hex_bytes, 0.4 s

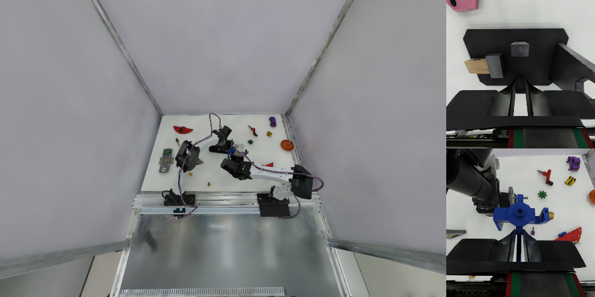R 71 815 387, 7 45 89, 100 0 -7, 16. L -30 935 521, 5 93 36, 99 0 -14, 18. Camera 970, -2 87 49, 100 2 0

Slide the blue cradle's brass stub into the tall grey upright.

800800800800800800FFF7FE8057FF8038037FAFFF
